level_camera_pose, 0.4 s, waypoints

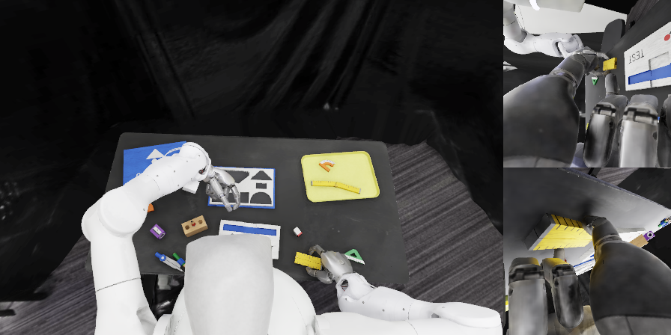R 219 1144 159, -48 86 14, -27 0 -96, 43, tips -48 -71 200, -47 -124 200, -22 -77 99, -3 -78 93, 16 -85 82. L -66 978 312, 31 32 -89, 35 83 42, 21, tips -47 77 196, -47 105 194, -28 75 100, -8 77 94, 9 86 86. Camera 1154, 0 90 43, 100 0 0
R555786290452586514473500404043t500500500i500500500m500500500r500500500l500500500 L483745328531532411535583542021t500500500i500500500m500500500r500500500l500500500

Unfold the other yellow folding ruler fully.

R555786290452587514473500404030t501498500i501502500 L483745328531532411535583542023t500501500
